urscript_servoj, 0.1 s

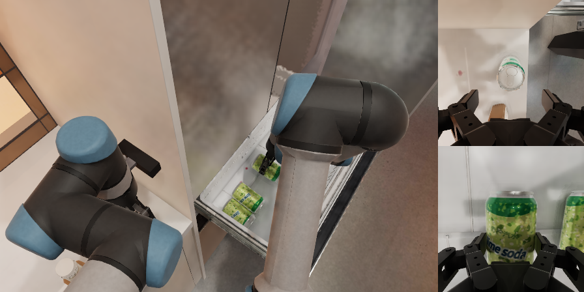R joints -213 -40 106 -149 -81 112, 557 -406 80, -2 20 -98, -56 81 18, 63. L joints -224 -100 117 -108 -90 15, 384 68 480, 0 0 -100, -85 -52 0, 85. Camera 70 -8 1152, 50 -21 -84, -39 -92 0
servoj([-3.7121, -0.6895, 1.8509, -2.6048, -1.4129, 1.9567]) # right
rq_move(66) # right
servoj([-3.9031, -1.7380, 2.0423, -1.8763, -1.5730, 0.2578]) # left
rq_move(1) # left

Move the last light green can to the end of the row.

servoj([-3.6998, -0.7410, 1.9154, -2.4865, -1.3642, 1.9878]) # right
rq_move(134) # right
